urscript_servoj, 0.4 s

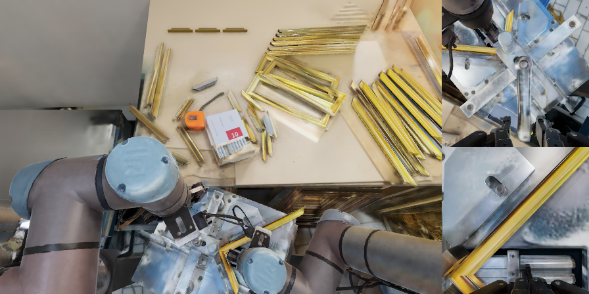R joints 147 -90 153 -153 -91 -101, 40 -82 -17, 0 0 -100, -37 -93 0, 0. L joints 6 -113 129 -105 -90 -111, 166 91 193, 0 0 -100, -47 88 0, 34. Camera 79 0 757, 40 -1 -92, -1 -100 1
servoj([2.5583, -1.5733, 2.6783, -2.6767, -1.5799, -1.7581]) # right
rq_move(255) # right
servoj([0.1089, -1.9796, 2.2469, -1.8388, -1.5779, -1.9439]) # left
rq_move(156) # left

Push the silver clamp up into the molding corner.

servoj([2.5668, -1.5358, 2.6373, -2.6756, -1.5785, -1.7498]) # right
servoj([0.1074, -1.9605, 2.2938, -1.9001, -1.5769, -1.9477]) # left
